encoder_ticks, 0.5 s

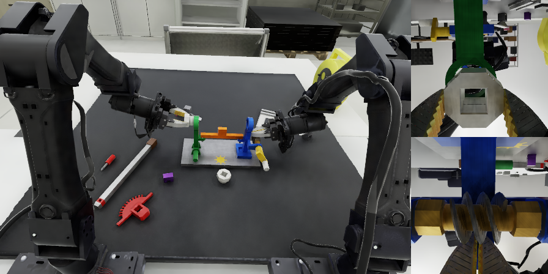R joints -2 127 76 -51 -74 78, 364 -119 97, -1 96 -28, -100 -1 0, 0. L joints 2 115 69 -36 71 -98, 363 101 140, 4 -95 -32, 100 3 2, 37. Camera -155 38 522, 76 -1 -65, 2 -100 4
2028,3494,2913,1472,1211,2936,0,2070,3357,2837,1639,2857,937,37

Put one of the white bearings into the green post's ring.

2028,3493,2913,1472,1211,2936,0,2071,3366,2828,1643,2871,936,0
